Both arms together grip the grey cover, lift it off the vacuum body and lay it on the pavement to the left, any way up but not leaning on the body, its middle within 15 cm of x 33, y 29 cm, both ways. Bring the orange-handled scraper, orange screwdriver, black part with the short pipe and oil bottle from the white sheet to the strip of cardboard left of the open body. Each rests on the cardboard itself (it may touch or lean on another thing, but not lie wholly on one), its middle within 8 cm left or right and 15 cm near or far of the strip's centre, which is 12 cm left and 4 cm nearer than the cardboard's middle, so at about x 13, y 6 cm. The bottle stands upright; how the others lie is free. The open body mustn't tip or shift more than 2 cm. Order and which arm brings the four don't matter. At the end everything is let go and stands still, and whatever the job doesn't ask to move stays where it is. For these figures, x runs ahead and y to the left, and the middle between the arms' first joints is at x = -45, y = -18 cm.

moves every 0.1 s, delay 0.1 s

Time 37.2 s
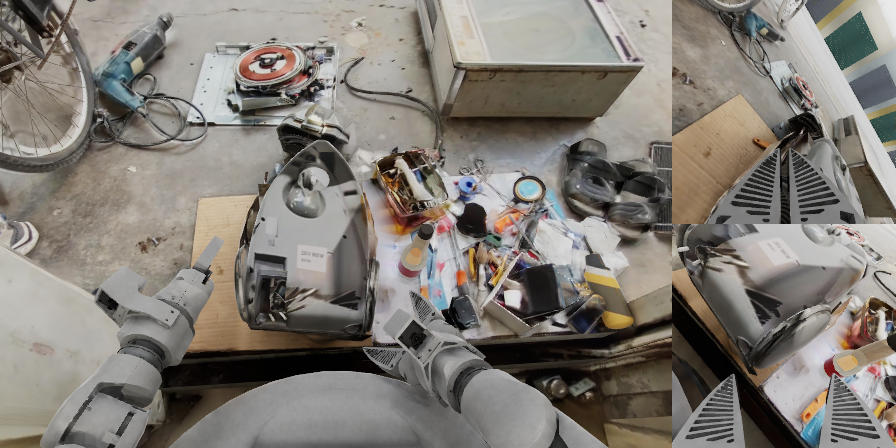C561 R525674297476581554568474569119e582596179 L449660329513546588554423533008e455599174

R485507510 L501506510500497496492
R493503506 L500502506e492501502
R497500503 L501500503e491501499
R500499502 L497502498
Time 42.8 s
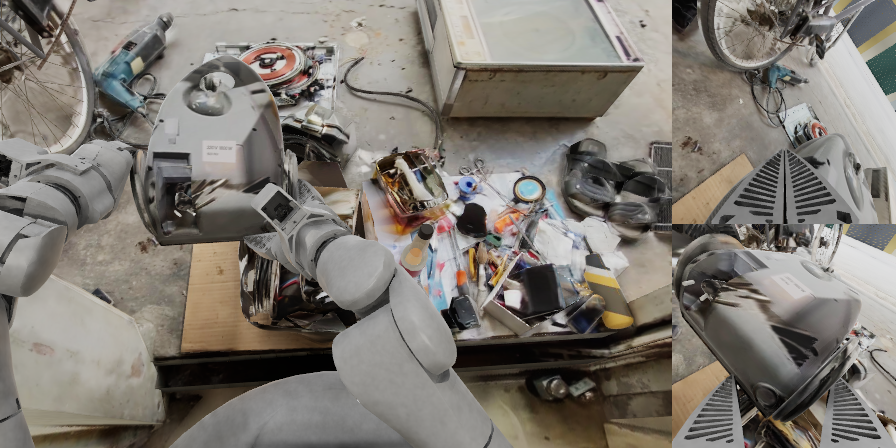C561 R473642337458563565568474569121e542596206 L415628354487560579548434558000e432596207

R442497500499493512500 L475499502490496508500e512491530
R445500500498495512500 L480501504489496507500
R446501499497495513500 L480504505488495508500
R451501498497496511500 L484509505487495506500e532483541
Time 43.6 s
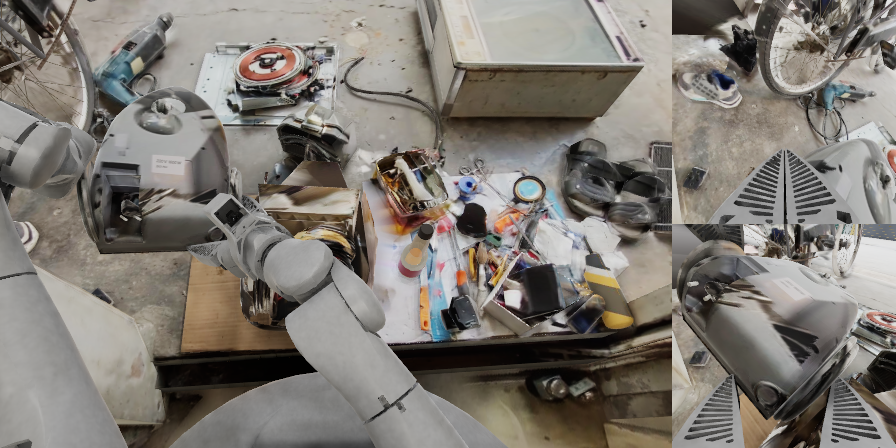C561 R446656337445561557567492573121e528589212 L389636352459577549544470585000e441585232

R461513484498507504500e481491495 L496531505486502502500
R461513483498507504500 L495533503487503502500e491477525
R460511482498508505500 L495531503489504502500e492478522
R466508486498507505500 L504526504492505501500
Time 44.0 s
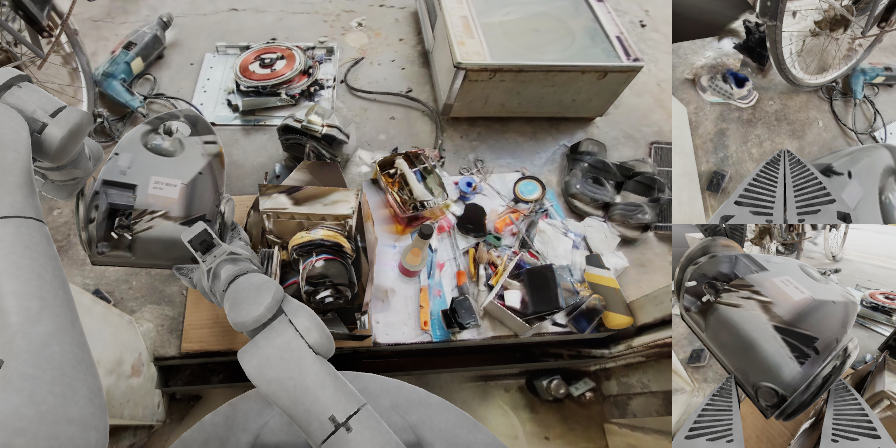C561 R438667330453565560576495565121e521585210 L383648351455583533545489589000e437577242

R470504489499504505500e490491504 L506522504495504500500
R475497493500502505500e499497506 L508518502497503499500
R483491501501501504500 L511515502498504498500
R485486505502500504500 L512511502499503498500
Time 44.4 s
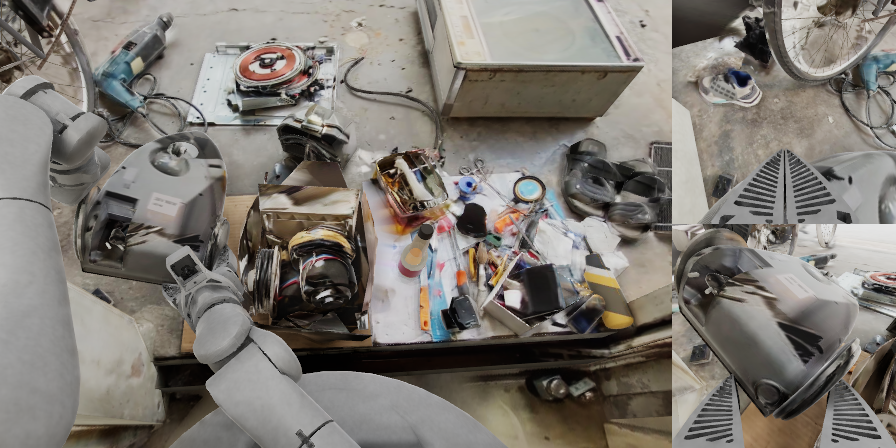C561 R433675324457567561581498559121e517582210 L381654351454584529547495588000e433572246

R484483504502499505500 L510507500e506499502
R484482505502499505500 L511506501e507499502
R486483506502499504500 L514505501498503498500
R487484505502499504500 L514506501498503498500
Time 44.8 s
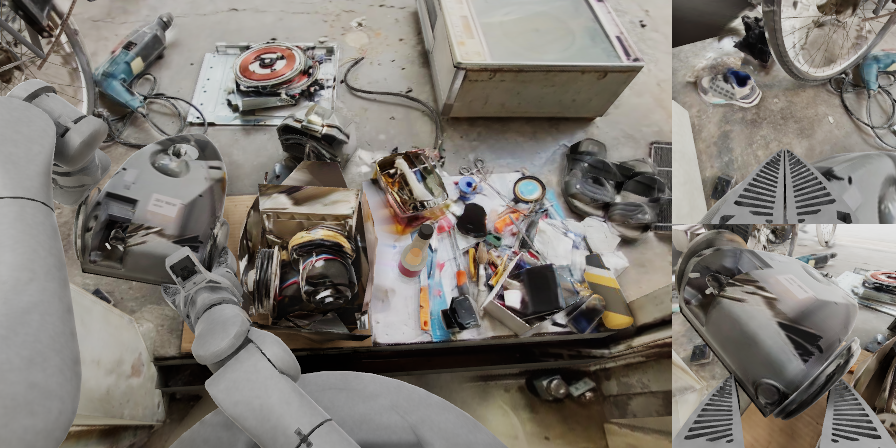C561 R433676324457567561581498559121e516582211 L380655351453583529547495588000e434572246

R486484504502499504500 L513507500499503498500
R485484504502499504500 L512507500499502498500
R485484503502499504500 L512508499499502498500
R485484504502499505500 L512507500499502498500
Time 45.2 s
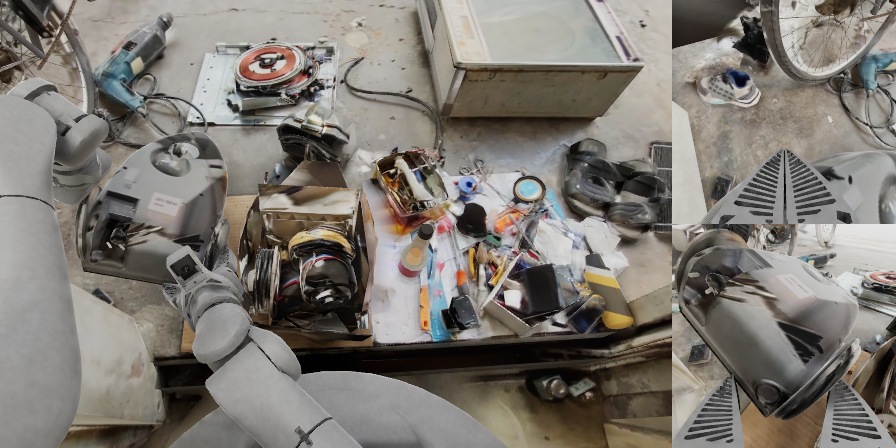C561 R433676325458567561581498559121e517582211 L381655351453583530547495588000e434572246

R485484504502499505500 L512507500499502498500
R485484504502499504500 L512507500499502498500
R485484503502499504500 L512507500498502498500
R485484503502499504500 L512507500498502498500
R485484503502499505500 L512507499499502498500
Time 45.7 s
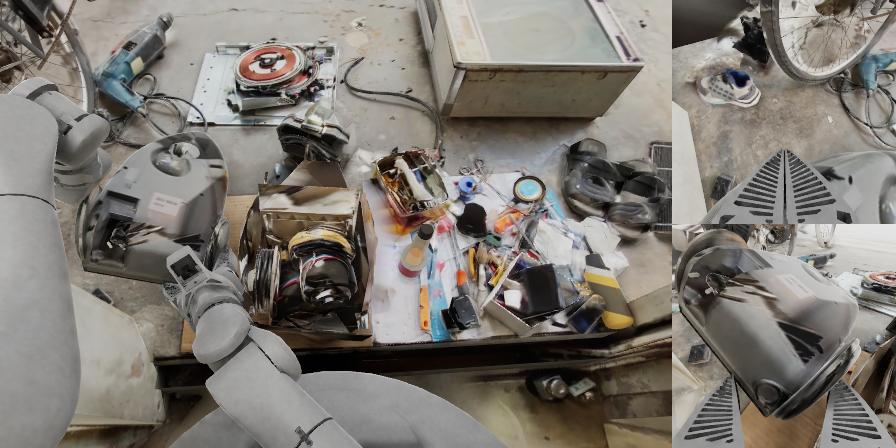C561 R433676325458567561581497559121e517582211 L381655352453583529547496588000e434572246

R485484503502499505500 L511507499499502498500
R485484503502499504500 L512508499499503498500
R486484503502499504500 L512508499499503498500
R486484503502499504500 L512508499499502498500
